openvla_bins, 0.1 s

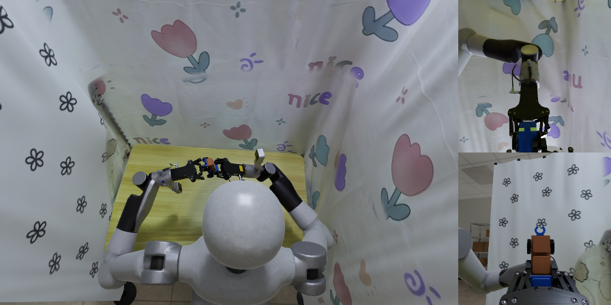R -58 59 965, -85 -12 -52, -18 -85 50, 30. L -96 62 993, 98 -22 -2, -18 -85 50, 5. Camera 1265, 1 -51 -86

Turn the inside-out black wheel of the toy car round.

128 128 128 128 128 128 71 127 126 128 128 128 128 0
